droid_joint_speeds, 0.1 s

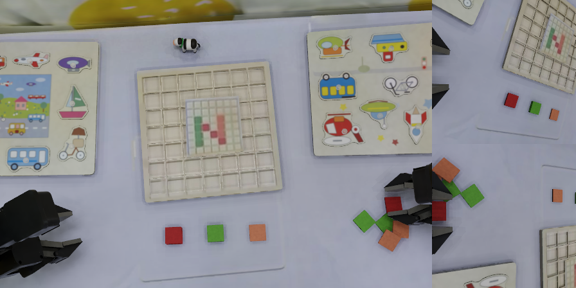R joints 24 -26 -13 -111 31 -4 88, 247 -278 33, 0 50 -87, 100 1 1, 32. L joints 39 24 8 -138 -35 30 -76, 219 220 71, 17 -48 -86, -94 -34 0, 35. Camera 158 5 837, 23 -1 -97, -4 -100 0

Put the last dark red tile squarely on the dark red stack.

[-0.02, -0.03, 0.08, 0.10, 0.00, -0.01, -0.09, 0.71, 0.00, 0.00, 0.00, 0.00, 0.00, 0.00, 0.00, 0.67]
